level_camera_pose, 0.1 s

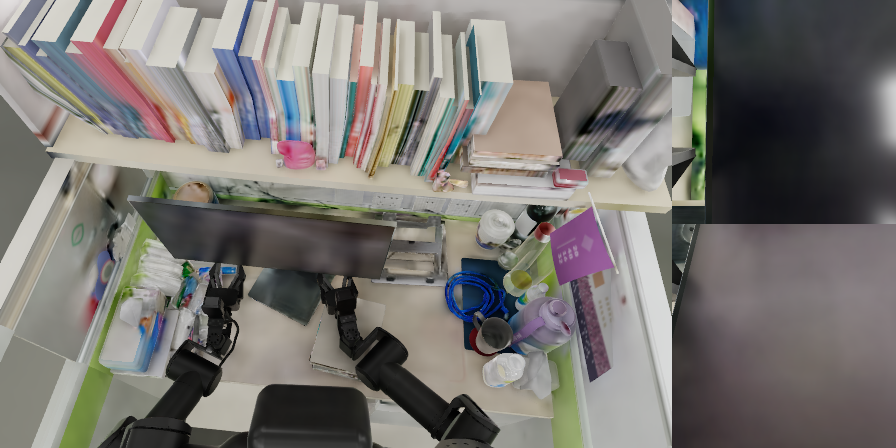R 16 1134 493, -22 11 97, 97 0 23, 52. L -271 1144 505, 3 -4 100, 100 1 -3, 51. Camera 1264, 2 87 49, 100 -2 0
R504783373478511597597500523052 L432786376503496600600501497051

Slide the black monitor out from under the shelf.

R504787373478515596597499523047 L435787377505493600599513495052
